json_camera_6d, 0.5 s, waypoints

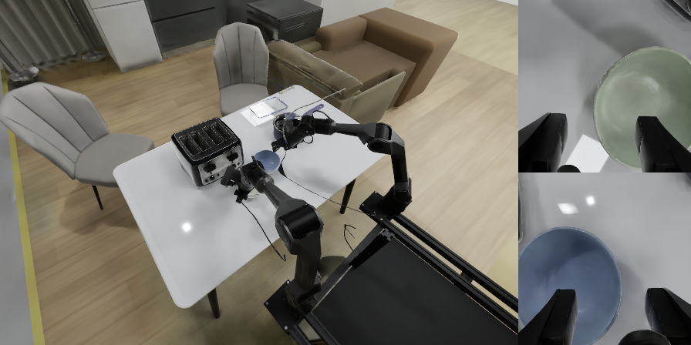R 100 -111 1063, -38 32 87, 88 -17 45, 45. L -60 66 934, -18 31 93, 40 -85 36, 44. Camera 893, 0 -61 -79
{"right": {"position": [0.100, -0.111, 1.063], "rotation": [-0.294, -0.930, 0.219, 0.878, -0.173, 0.446], "gripper": 0.045}, "left": {"position": [-0.060, 0.066, 0.934], "rotation": [-0.899, -0.436, -0.029, 0.399, -0.845, 0.355], "gripper": 0.044}}

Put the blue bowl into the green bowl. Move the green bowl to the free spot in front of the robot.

{"right": {"position": [0.115, -0.113, 1.059], "rotation": [-0.309, -0.926, 0.217, 0.890, -0.201, 0.410], "gripper": 0.044}, "left": {"position": [-0.050, 0.076, 0.928], "rotation": [-0.906, -0.423, 0.006, 0.392, -0.836, 0.384], "gripper": 0.043}}
